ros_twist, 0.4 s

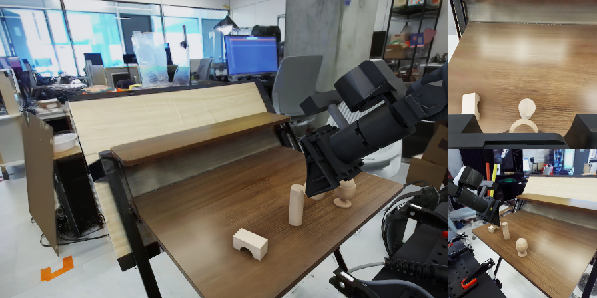R 472 29 109, 73 9 -67, 11 -99 -1, 39. Camera 221 419 363, 77 -53 -36, -58 -82 -4

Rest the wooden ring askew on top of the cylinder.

twist: {linear: {x: 0.000, y: -0.004, z: 0.000}, angular: {x: -0.02, y: 0.01, z: 0.01}}
gripper: {position: 0.032}
